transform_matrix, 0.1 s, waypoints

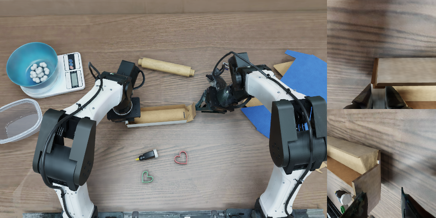R 348 -99 51, -6 67 -74, 5 -74 -67, 30. L 330 148 25, -2 0 -100, 6 -100 -1, 8. Camera 26 22 900, 36 0 -93, -2 -100 -1
right matrix: 0.997 0.046 -0.056 0.348 0.072 -0.738 0.671 -0.099 -0.010 -0.673 -0.739 0.051; gripper: 0.030
left matrix: 0.998 0.061 -0.023 0.330 0.061 -0.998 0.004 0.148 -0.023 -0.005 -1.000 0.025; gripper: 0.008

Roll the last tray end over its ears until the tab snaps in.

right matrix: 0.997 0.041 -0.059 0.337 0.070 -0.739 0.670 -0.081 -0.016 -0.672 -0.740 0.045; gripper: 0.036
left matrix: 0.997 0.069 -0.026 0.330 0.069 -0.998 0.006 0.149 -0.025 -0.008 -1.000 0.025; gripper: 0.000
